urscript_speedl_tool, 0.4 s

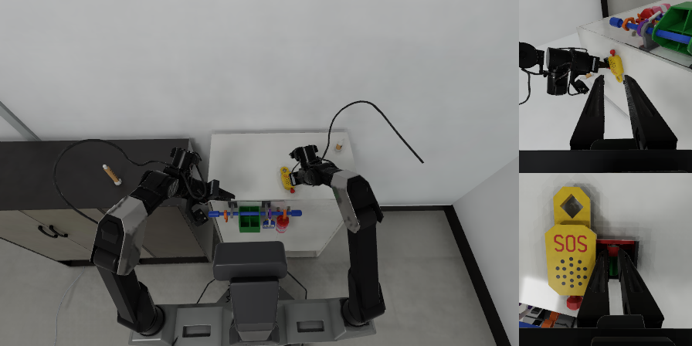R 156 938 549, -15 87 47, 96 1 29, 12. L -87 778 381, 81 58 5, -58 81 11, 21. Camera 958, 1 86 52, 100 -1 0

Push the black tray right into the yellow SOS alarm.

speedl(in_tool([0.003, 0.000, -0.004, 0.00, 0.01, 0.00]), a=5) # right
rq_move(194) # right
speedl(in_tool([0.000, 0.000, 0.000, 0.00, 0.00, 0.00]), a=5) # left
rq_move(205) # left
